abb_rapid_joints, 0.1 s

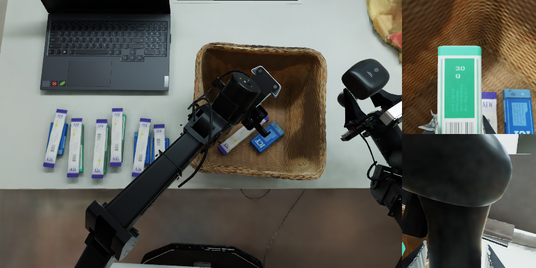R joints -16 111 54 75 -48 13, 496 -295 224, 81 57 17, 58 -82 0, 46. L joints -40 138 131 -42 2 8, 486 -86 128, 48 -45 -75, -72 -70 -4, 33. Camera 214 24 914, 23 1 -97, 6 -100 0
T_ROB_R: MoveAbsJ [-15.8,111.0,54.2,74.8,-48.4,12.7], vmax, fine, tool0;
T_ROB_R: g_MoveTo 46.5;
T_ROB_L: MoveAbsJ [-40.1,137.6,130.8,-42.0,2.2,8.2], vmax, fine, tool0;
T_ROB_L: g_MoveTo 33.1;

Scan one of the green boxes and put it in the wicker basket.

T_ROB_R: g_MoveTo 0.9;
T_ROB_L: MoveAbsJ [-39.6,149.7,143.0,-53.7,0.0,10.7], vmax, fine, tool0;
T_ROB_L: g_MoveTo 22.5;
